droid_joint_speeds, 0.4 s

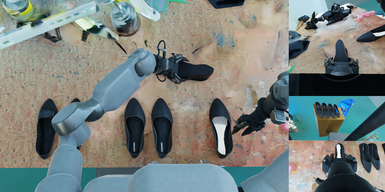R joints 57 47 -159 96 -43 42 19, 232 -352 120, -37 32 -87, 12 95 29, 43. L joints 19 -84 35 -50 4 5 42, 515 -174 29, 11 -70 -70, -97 7 -22, 80. Camera 118 15 1388, 20 0 -98, -1 -100 0

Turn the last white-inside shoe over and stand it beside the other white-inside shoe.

[0.00, 0.00, 0.00, 0.00, 0.00, 0.00, 0.00, 0.51, -0.04, 0.13, -0.04, -0.37, -0.03, 0.26, 0.10, 0.56]
